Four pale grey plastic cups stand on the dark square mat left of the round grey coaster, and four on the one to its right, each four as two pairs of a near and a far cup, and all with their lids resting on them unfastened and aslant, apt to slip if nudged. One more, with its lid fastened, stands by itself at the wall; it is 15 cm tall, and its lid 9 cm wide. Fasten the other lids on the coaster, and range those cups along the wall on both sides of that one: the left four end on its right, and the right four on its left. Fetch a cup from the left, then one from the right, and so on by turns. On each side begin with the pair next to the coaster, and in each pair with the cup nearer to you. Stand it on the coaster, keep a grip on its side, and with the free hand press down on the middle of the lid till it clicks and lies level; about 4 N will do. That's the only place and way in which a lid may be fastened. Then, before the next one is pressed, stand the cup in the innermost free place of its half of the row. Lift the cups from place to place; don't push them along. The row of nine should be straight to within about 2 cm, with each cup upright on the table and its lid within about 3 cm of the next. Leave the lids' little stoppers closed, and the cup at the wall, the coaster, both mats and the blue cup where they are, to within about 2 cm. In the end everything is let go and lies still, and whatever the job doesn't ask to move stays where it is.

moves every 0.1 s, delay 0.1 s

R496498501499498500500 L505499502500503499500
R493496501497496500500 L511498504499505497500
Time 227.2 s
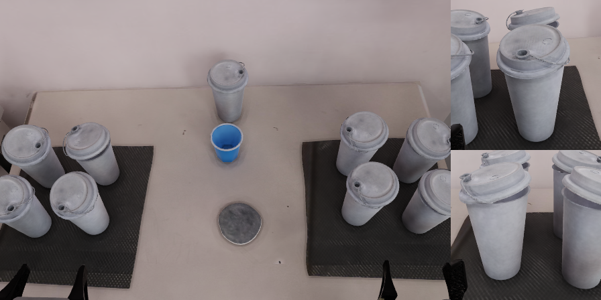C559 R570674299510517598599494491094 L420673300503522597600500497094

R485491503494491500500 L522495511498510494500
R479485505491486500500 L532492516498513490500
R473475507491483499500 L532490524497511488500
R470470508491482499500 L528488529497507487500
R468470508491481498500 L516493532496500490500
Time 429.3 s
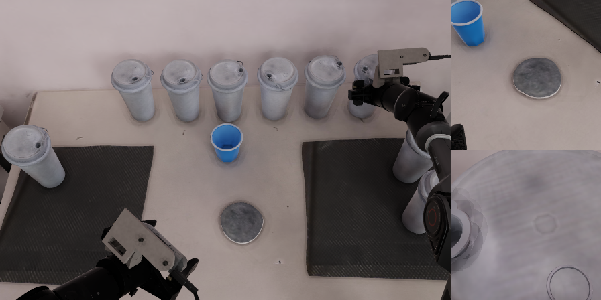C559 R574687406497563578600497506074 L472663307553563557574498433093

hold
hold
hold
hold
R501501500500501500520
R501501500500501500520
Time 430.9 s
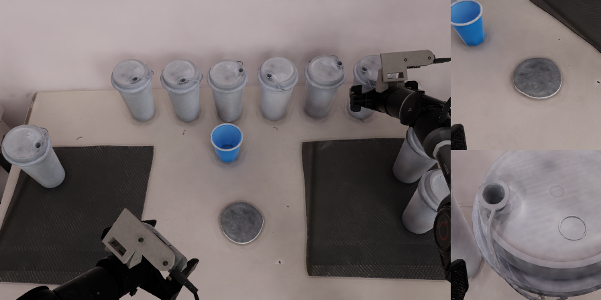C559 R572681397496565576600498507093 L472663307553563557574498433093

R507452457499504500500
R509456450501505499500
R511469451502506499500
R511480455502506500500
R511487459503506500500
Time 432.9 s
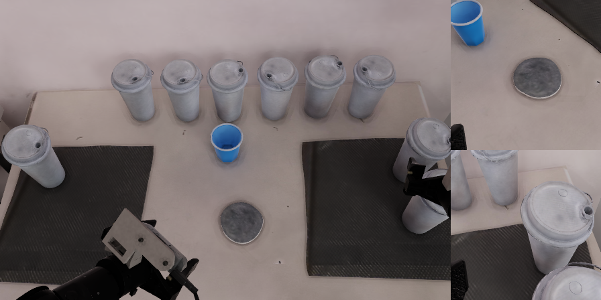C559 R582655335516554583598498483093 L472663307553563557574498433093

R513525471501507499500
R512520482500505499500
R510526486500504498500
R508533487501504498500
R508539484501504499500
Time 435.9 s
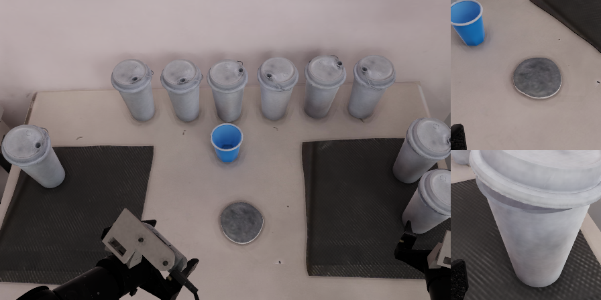C559 R586683317529546584595497469093 L472663307553563557574498433093

R501503505501500500500
R502507510502500500500
R505512520505500500500
R506515524506500500500
R505511520506499500500
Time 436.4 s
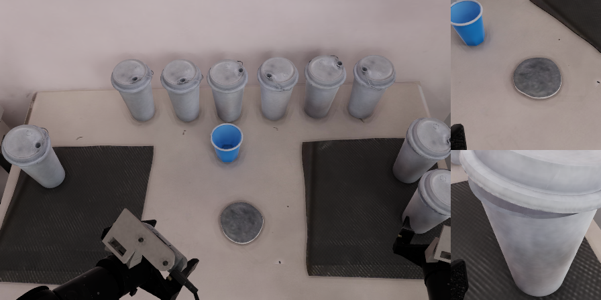C559 R587687321529545585595497469093 L472663307553563557574498433093

R505507518506500500500
R505505516506500500500
R505503516505500500500
R504499515505500499500
R504497513505500499500
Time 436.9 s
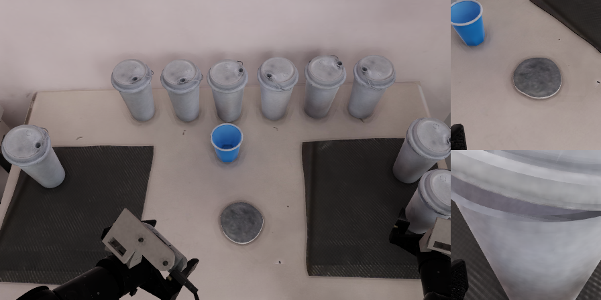C559 R589693328529542586595498469093 L472663307553563557574498433093

R503496509504500499500
R503495508504500500500
R502495508504500500500
R503496509504500500500
R503495509504500500500
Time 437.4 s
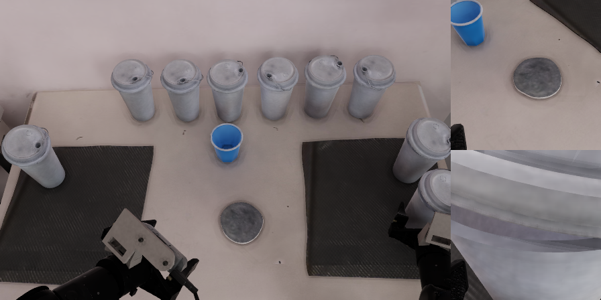C559 R589694332529541587595498469093 L472663307553563557574498433093

R503494508504500500500
R502492505504500500500
R501492503504500500500
R501491502503501500500
R501491501503500500500
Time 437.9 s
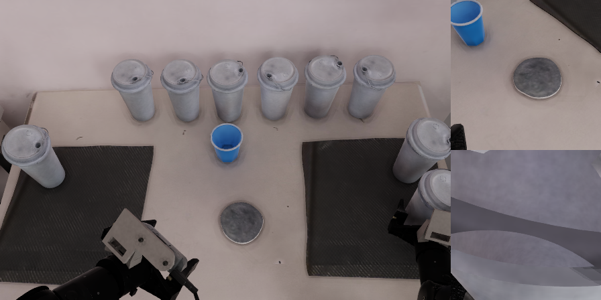C559 R590695334529540587595499469093 L472663307553563557574498433093

R501492501503501500500
R501493500
R500494500
R501495500
R501497500
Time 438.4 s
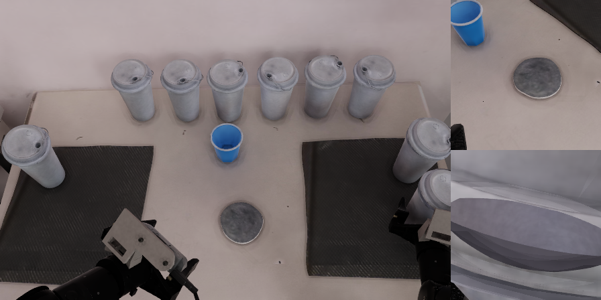C559 R590694334529538588595499469093 L472663307553563557574498433093

hold
hold
hold
hold
hold
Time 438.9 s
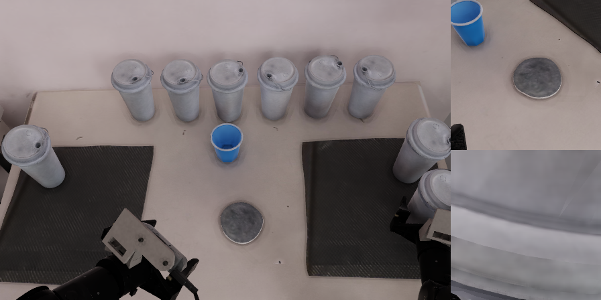C559 R591693334530538588595499468093 L472663307553563557574498433093

R499500500500499500495 L500500500500500500495
R500500500500499500495 L500500500500500500495
R500500500500500500492 L500500500500500500492
R499500500500499500492 L500500500500500500492
R500500500500499499492 L500500500500500500492
R500500500500500499492 L500500500500500500492
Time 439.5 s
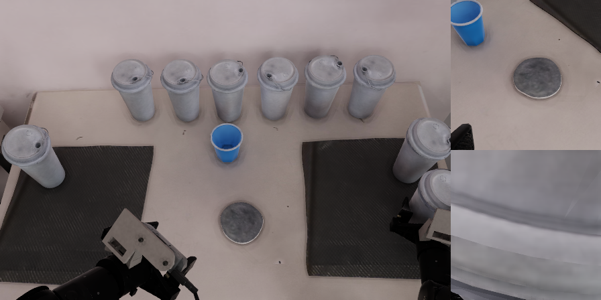C559 R590693334529538588595500468081 L472663307553563557574498433082

R500500500500500500492 L500500500500500500492
R500500499499500500492 L500500500500500500492
R500495499499500500492 L500500500500500500492
R498490499499499500492 L500500500500500500492
R489487498499496500492 L500500500500500500492
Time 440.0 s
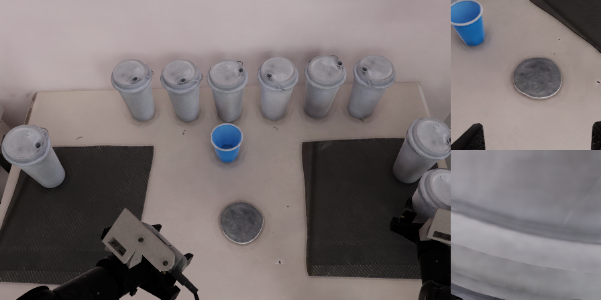C559 R590692334529537588595500469070 L472663307553563557574498433067

R481486497499492500495 L500500500500500500492
R468489497499487500506 L500500500500500500492
R458493495499484500500 L500500500500500500492
R462497495498486500500 L500500500500500500492
R461499495498485500500 L500500500500500500492
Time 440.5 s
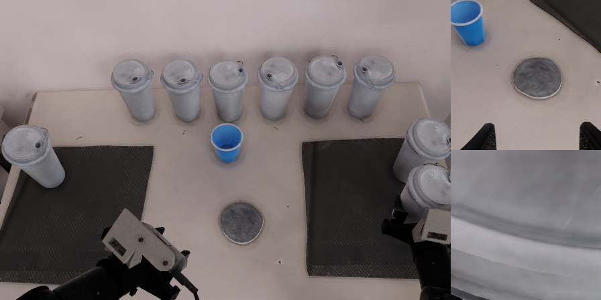C559 R581686332518536592598499482070 L472663307553563557574498433053

R459500496498484500500 L500500500500500500492
R460501497498485501500 L500500500500500500492
R458501497498484500500 L500500500500500500492
R456501498498484500500 L500500500500500500492
R459501498498485500500 L500500500500500500492
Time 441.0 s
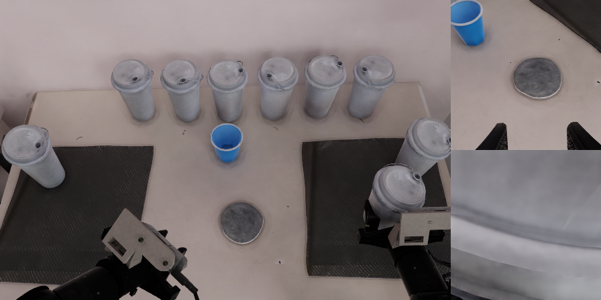C559 R565684331498536593600498503070 L472663307553563557574498433039

R459500499498484500500 L500500500500500500492
R457498501498483500500 L500500500500500500492
R460498501499484500500 L500500500500500500492
R459499501499484500500 L500500500500500500492
R457501501498484500500 L500500500500500500492
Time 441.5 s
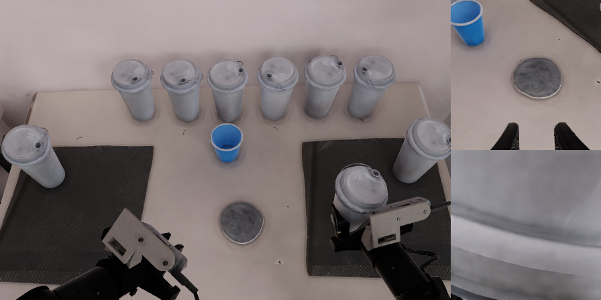C559 R548683331477536590597498526070 L472663307553563557574498433024

R460502502498485501500 L500500500500500500492
R459503502498485500500 L500500500500500500492
R457503501498484500500 L500500500500500500493
R461502502498485500500 L500500500500500500494
R460501502498485501500 L500500500500500500495
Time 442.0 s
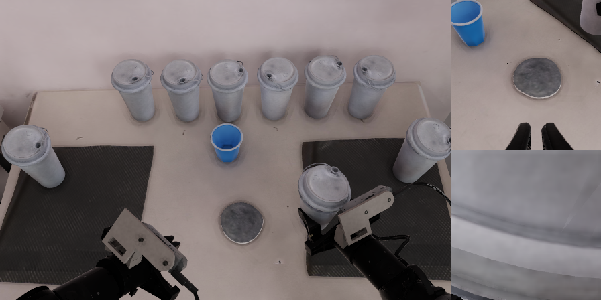C559 R532682331458536583589497546070 L472663307553563557574498433010

R457502501498484501500 L500500500500500500495
R466502501499488500500 L500500500500500500495
R465502501499487500500
R462501502499486501500
R459501502499485501500 L505498505498499499500
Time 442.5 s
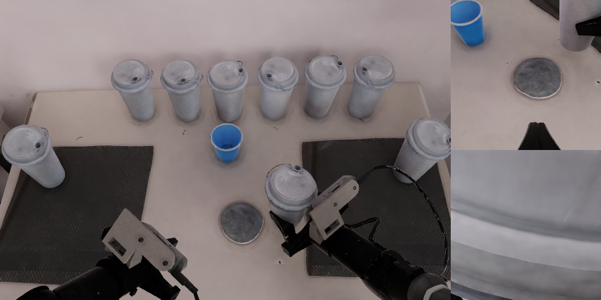C559 R518683331442538572577497563070 L472663307553563557574498433000

R459501501500485501500 L510497511497499498500
R464503501500487501500 L519494520495499498506
R468503501499489501500 L526492526493499497500
R478502501499493502500 L522493520495500497500
R481504501499494502500 L523493521494500498500
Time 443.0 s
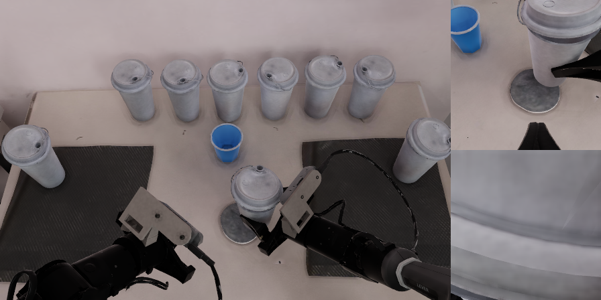C559 R504684331429538559563497577070 L478661314553565554575494434000

R482507501500494501500 L525493523494500498500
R486505502500496501500 L519494517495500498500
R490506501 L518495516496500498500
R494508502500499501500 L520495518495500498500
R496509502 L523494521495500497500
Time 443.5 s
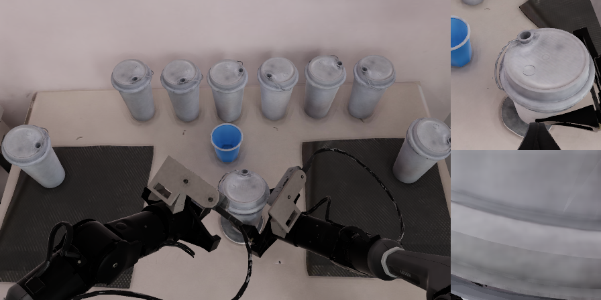C559 R499688331425538553557498582070 L487661323553569550575489435000

R498508503 L523495520495500497500
R499503504 L521496517495500497500
R500500504 L519496514496501498500
R501499504 L512494507497501498500
R501499503 L510492504498500497500
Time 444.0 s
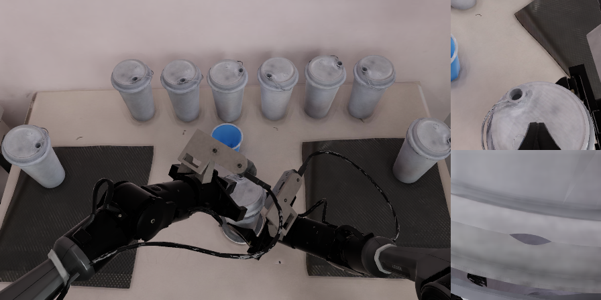C559 R498690330424538552555498583070 L496663332553572545576484437000

R501499503 L509491503498500497500
R500499503 L508490503498500497500
L507490501498500496500
L506489500498499496500
L506489500498499496500
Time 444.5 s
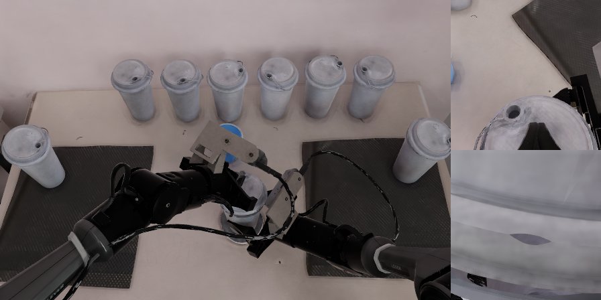C559 R498690331424537554557498582070 L499665336553573543576482437000

L505488498499499496500
L504487497499499496500
L505487498498499496500
L504486497499499496500
L502485495499500496500
